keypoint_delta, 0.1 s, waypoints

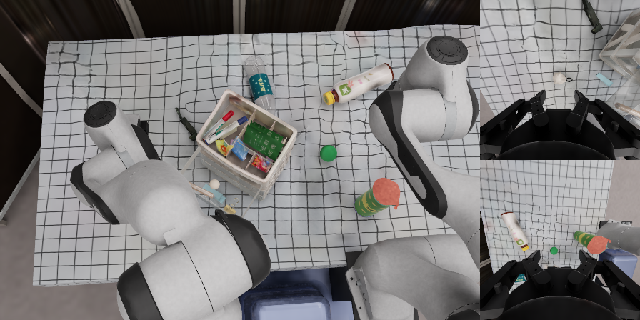R 362 1055 406, 1 100 -5, 9 -5 -99, 85. L -257 1210 325, 6 99 -13, 100 -7 -2, 64. Camera 1352, 0 96 29, 100 0 0

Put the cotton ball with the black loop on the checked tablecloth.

done
